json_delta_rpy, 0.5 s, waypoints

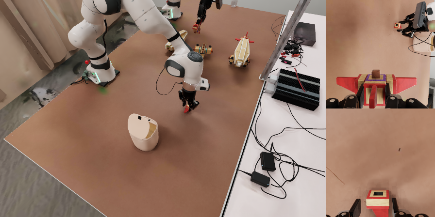R 634 -521 28, 0 -1 -100, 93 -35 0, 49. L 479 -65 288, 3 -75 -66, 0 -66 75, 31. Camera 861 -1146 848, -33 52 -78, 87 50 -3

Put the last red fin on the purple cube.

{"right": {"position": {"x": 3.4, "y": -0.1, "z": -13.2}, "rotation": {"roll": 0.5, "pitch": -1.1, "yaw": -0.7}, "grip": 0.56}, "left": {"position": {"x": 0.1, "y": 0.0, "z": 0.1}, "grip": 0.00}}
